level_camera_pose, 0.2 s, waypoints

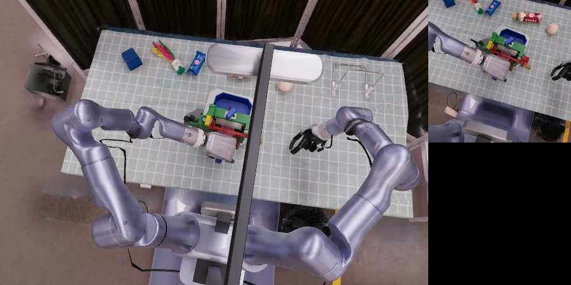R 284 1051 284, -88 34 -33, 12 83 54, 40, tips -30 92 116, -48 123 138, -41 79 80, -55 82 68, -71 77 58. L 18 1011 243, -8 97 -24, 96 1 -27, 35, tips 10 99 124, 30 124 150, 33 77 94, 46 80 80, 63 78 73. Camera 1177, 0 96 28, 100 0 0
R571763321412534467512583554040t500500500i500500500m500500500r500500500l500500500 L505753311492597476596501473035t500500500i500500500m500500500r500500500l500500500

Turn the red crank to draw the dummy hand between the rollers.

R564764323414539467513579559046t500500499i500499500 L505749311492597476596501473042t500500499
